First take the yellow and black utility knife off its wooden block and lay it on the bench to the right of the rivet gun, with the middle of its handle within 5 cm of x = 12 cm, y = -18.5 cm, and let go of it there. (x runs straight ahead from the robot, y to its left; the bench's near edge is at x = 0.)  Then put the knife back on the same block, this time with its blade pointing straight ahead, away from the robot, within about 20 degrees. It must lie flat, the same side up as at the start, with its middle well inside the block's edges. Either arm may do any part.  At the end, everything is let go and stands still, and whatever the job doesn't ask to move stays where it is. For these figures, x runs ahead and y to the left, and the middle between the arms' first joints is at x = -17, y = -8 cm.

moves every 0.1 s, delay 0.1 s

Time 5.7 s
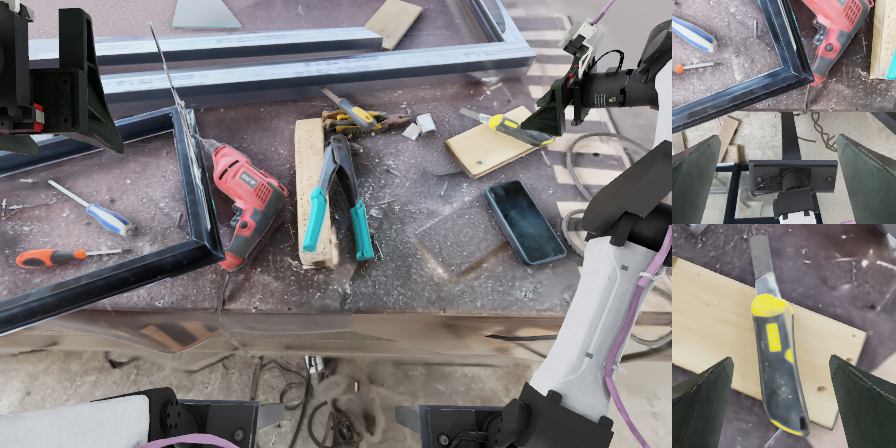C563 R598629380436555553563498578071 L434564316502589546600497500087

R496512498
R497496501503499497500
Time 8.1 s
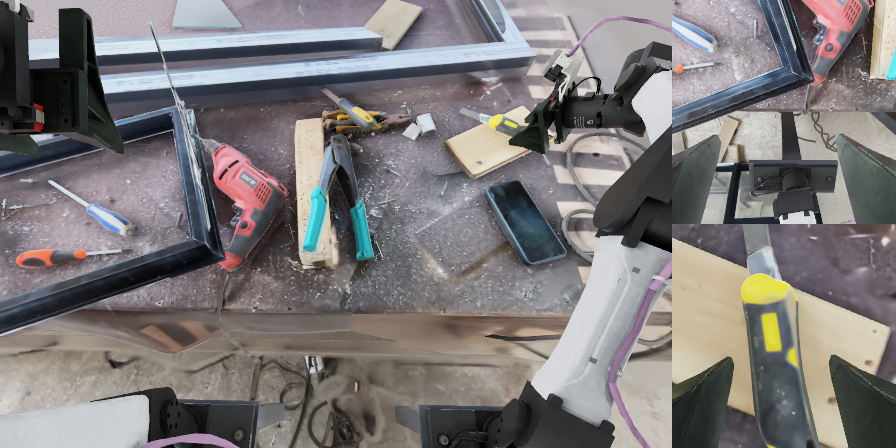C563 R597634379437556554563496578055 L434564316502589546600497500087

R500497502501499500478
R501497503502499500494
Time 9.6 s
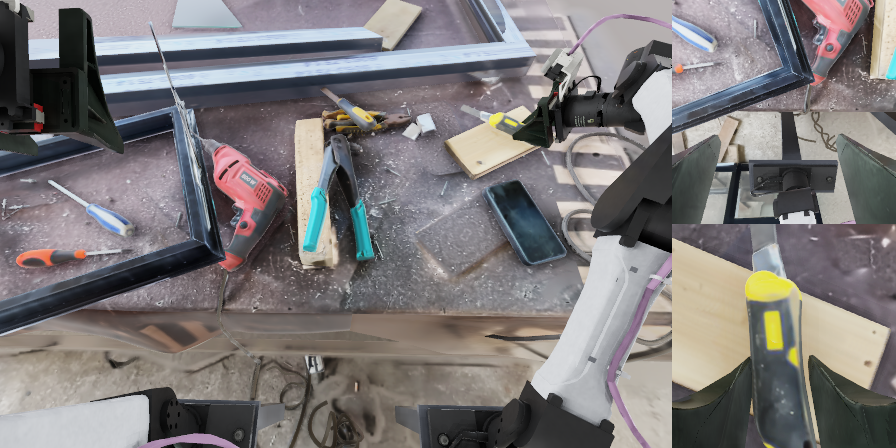C563 R598634380437555554562495578039 L434564316502589546600497500087

hold
hold
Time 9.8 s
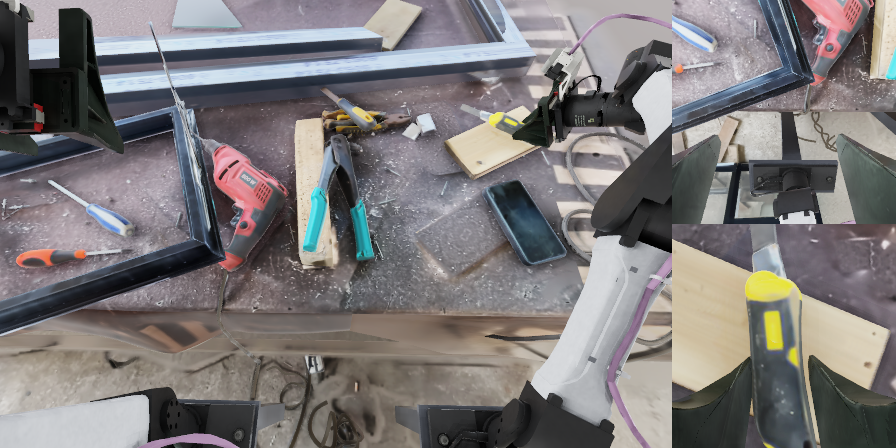C563 R597634380437555554562495578039 L434564316502589546600497500087

hold
R501489501502500499506
R501478502504500498500
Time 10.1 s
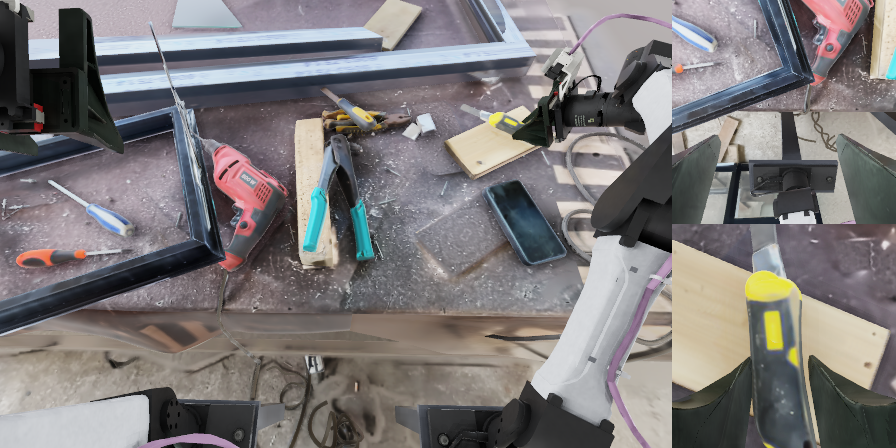C563 R597634380437555554562495578039 L434564316502589546600497500087

R493462495504506498500
R485446487504511498500
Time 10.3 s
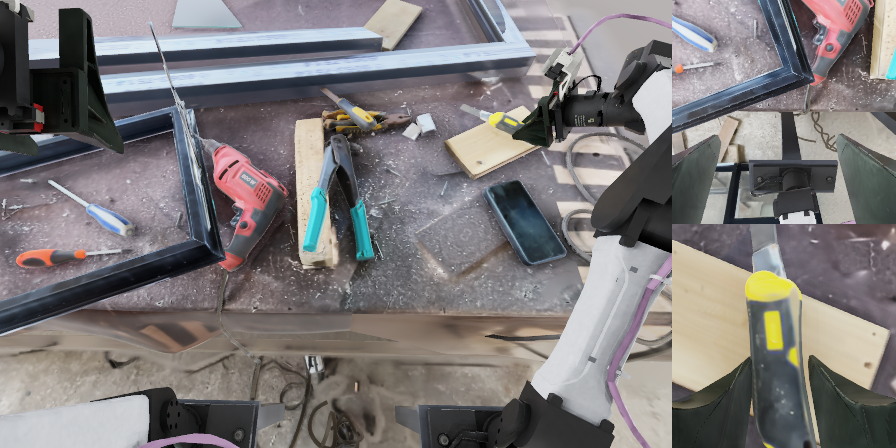C563 R598634380437554556563493578039 L434564316502589546600497500087

R476445475501515500500
R470452472500516500500
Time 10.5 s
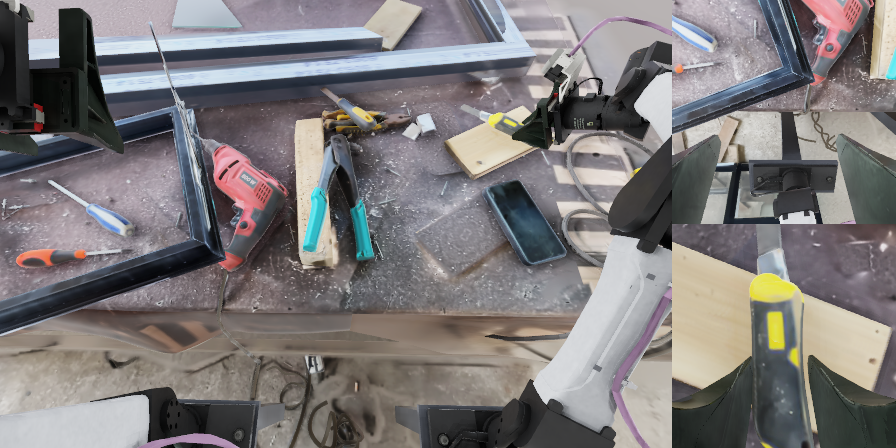C563 R594626377441553561567489574038 L434564316502589546600497500087

R468471467497517502500
R478490473493515503500
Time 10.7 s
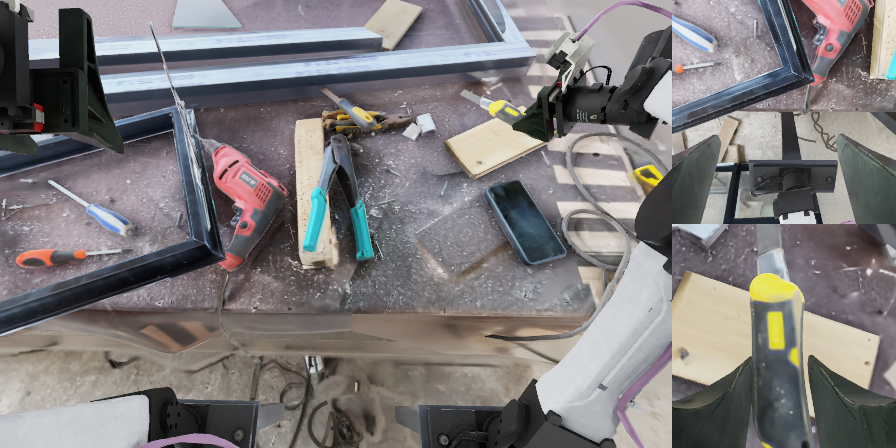C563 R588620372445551566571487570038 L434564316502589546600497500087

R481498472492516503500
R482496472495517501500
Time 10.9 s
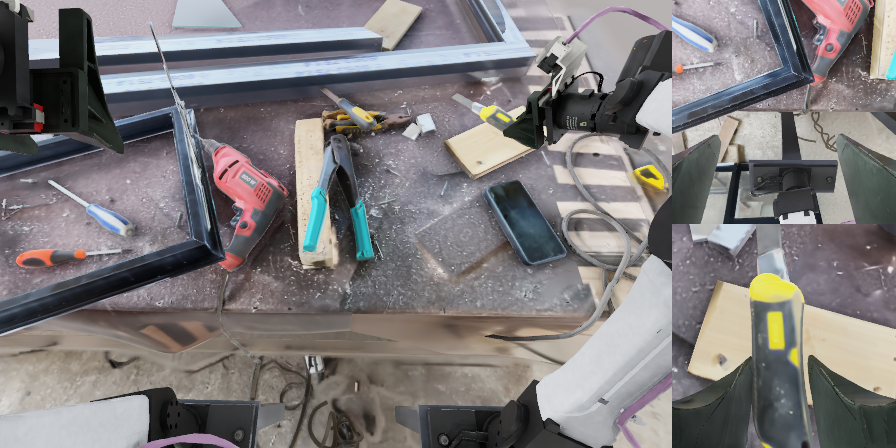C563 R584621368447552567575491566038 L434564316502589546600497500087

R477492467496518500500
R482487477498515500500
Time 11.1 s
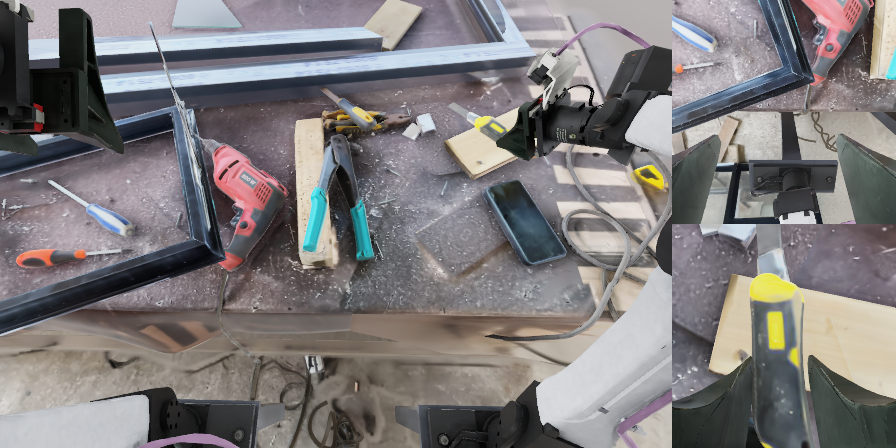C563 R580622362451553569579493561038 L434564316502589546600497500087

R483488477498516500500
R483493474498518500500
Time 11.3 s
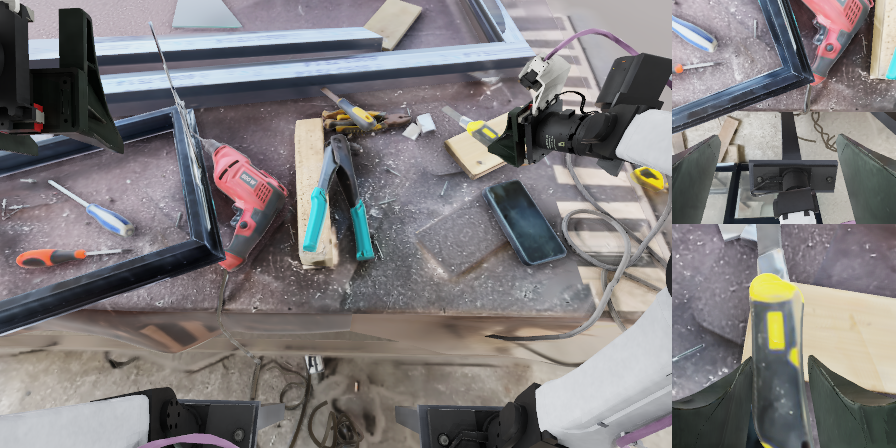C563 R576621359454553571581493558038 L434564316502589546600497500087

R479496467497520500500
R485494477498517500500
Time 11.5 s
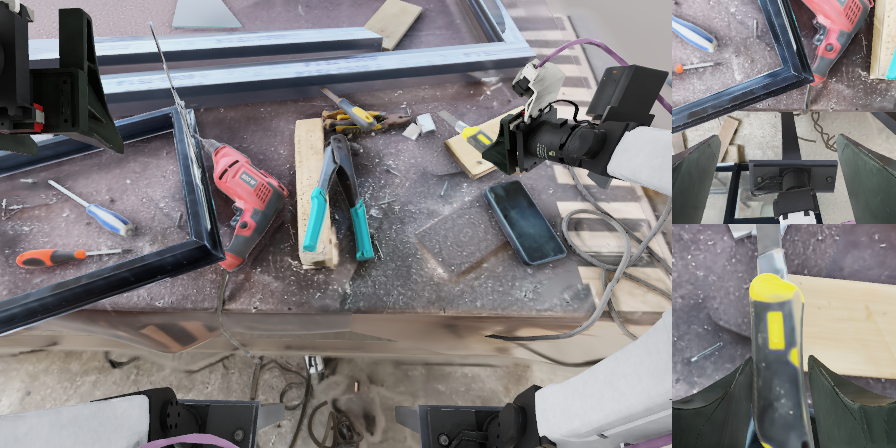C563 R569621352459554573585495552038 L434564316502589546600497500087

R487493478499518500500
R487495476499519499500
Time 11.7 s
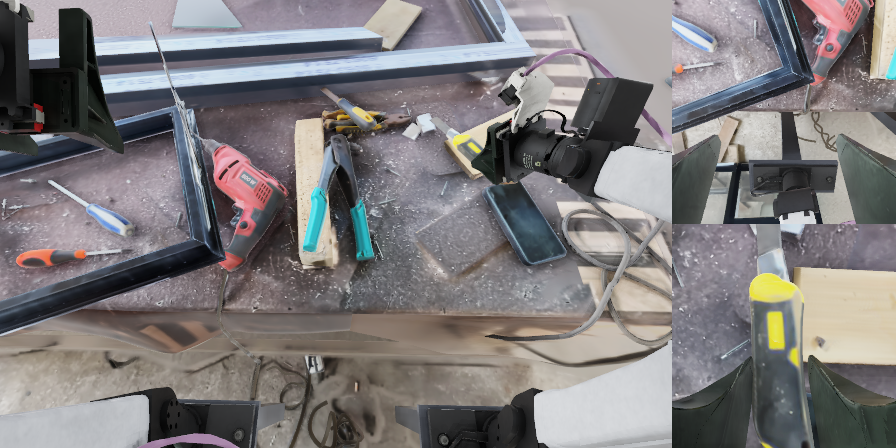C563 R567621350462554575587495548038 L434564316502589546600497500087

R482496469498521500500
R489494478500518499500
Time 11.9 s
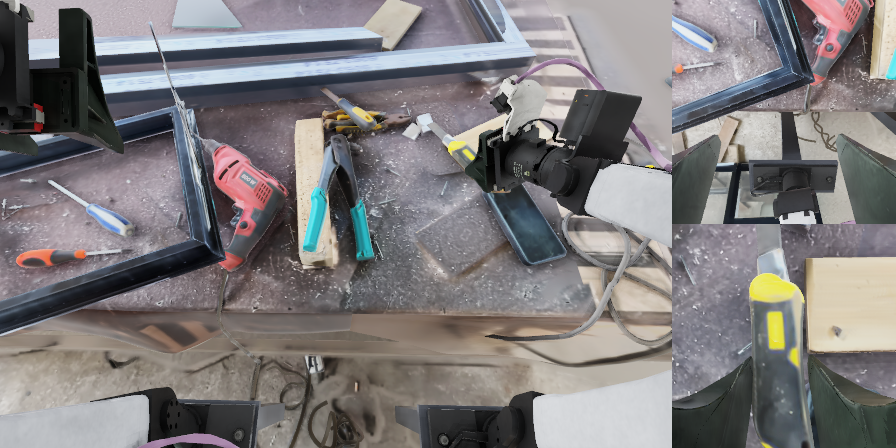C563 R562622344466556576590496543038 L434564316502589546600497500087

R491494479500519499500
R490496476500521499500
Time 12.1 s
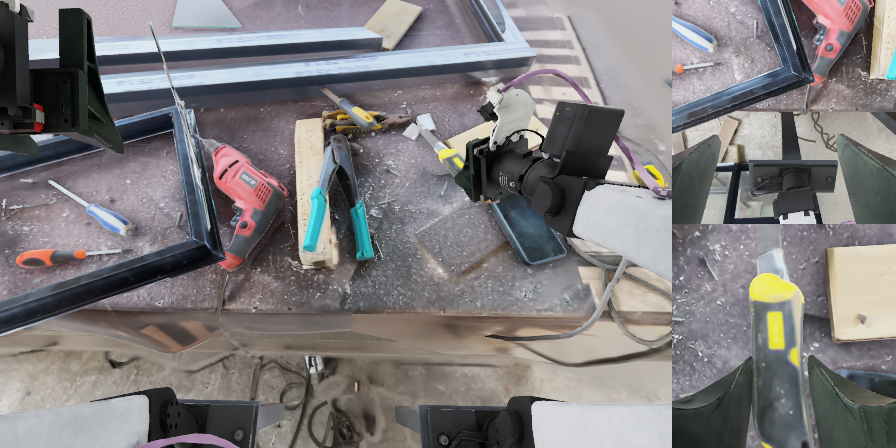C563 R559621340470556577592496538038 L434564316502589546600497500087

R484496471500522500500
R492494480501520499500
